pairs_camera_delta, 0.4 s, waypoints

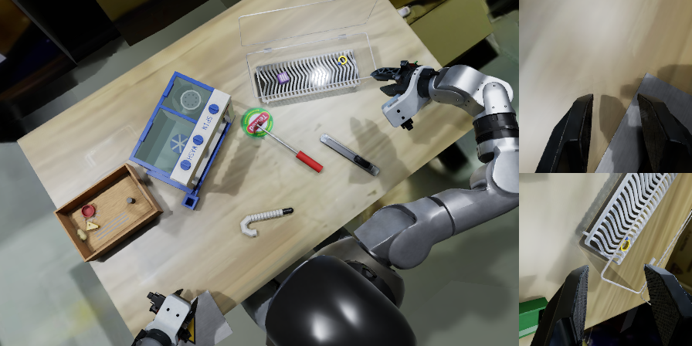R 250 -188 767, -52 -25 82, -64 -52 -56, 39. L -148 258 774, 30 -41 86, 87 48 -8, 31. Camera 835, 0 -16 -99

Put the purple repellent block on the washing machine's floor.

R: position x=-55 y=-10 z=-10 rotation rx=+2.1 ry=+3.8 rz=-25.3 grip=+1 | L: position x=+0 y=+0 z=+0 grip=+1
